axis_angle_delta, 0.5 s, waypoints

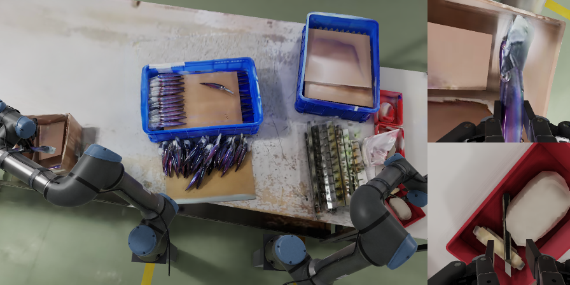R 293 -883 92, 0 1 -100, -95 31 0, 35. L 371 866 228, -16 0 -99, -94 -31 16, 24. Camera -122 2 1629, 38 2 -93, 6 -100 0

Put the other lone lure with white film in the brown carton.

right position: 0.0 0.0 0.0; gripper: 3.5
left position: -0.5 -1.2 -14.4; rotation: 0.51 0.79 0.33 0.2; gripper: 0.0
